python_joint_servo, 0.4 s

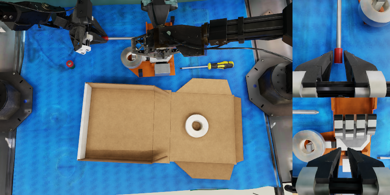R joints -9 16 8 -19 65 90, 127 -56 95, 31 -1 -95, -1 -100 0, 9. L joints 48 11 43 -85 34 122, 207 122 32, -5 -71 -70, -100 3 4, 13. Camera -170 -7 771, 20 -1 -98, -6 -100 0
right.servo_j([-0.152, 0.284, 0.137, -0.336, 1.131, 1.567])
right.gripper.move(0.009)
left.servo_j([0.830, 0.198, 0.748, -1.481, 0.598, 2.123])
left.gripper.move(0.013)

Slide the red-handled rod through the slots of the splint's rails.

right.gripper.move(0.010)
left.servo_j([0.798, 0.236, 0.707, -1.534, 0.577, 2.157])
left.gripper.move(0.000)
